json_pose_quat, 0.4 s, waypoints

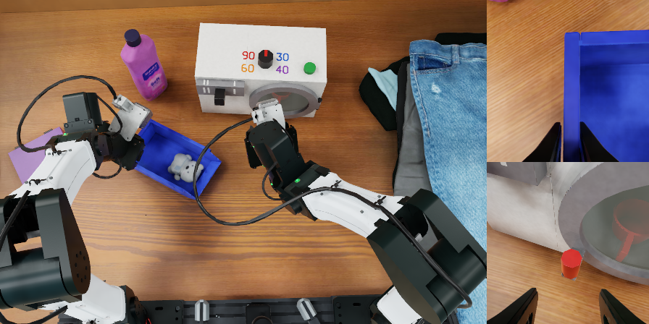R 382 -18 89, 79 19 -59, 24 -97 1, 41. L 370 258 42, 41 -26 -87, -52 -85 1, 12. Camera 28 28 894, 33 -1 -95, -2 -100 0
{"right": {"position": [0.382, -0.018, 0.089], "rotation": [0.050, -0.883, -0.112, -0.453], "gripper": 0.041}, "left": {"position": [0.370, 0.258, 0.042], "rotation": [0.072, 0.932, -0.261, 0.240], "gripper": 0.012}}

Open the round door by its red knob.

{"right": {"position": [0.401, -0.011, 0.074], "rotation": [0.051, -0.882, -0.113, -0.454], "gripper": 0.039}, "left": {"position": [0.369, 0.258, 0.040], "rotation": [0.073, 0.933, -0.261, 0.237], "gripper": 0.026}}
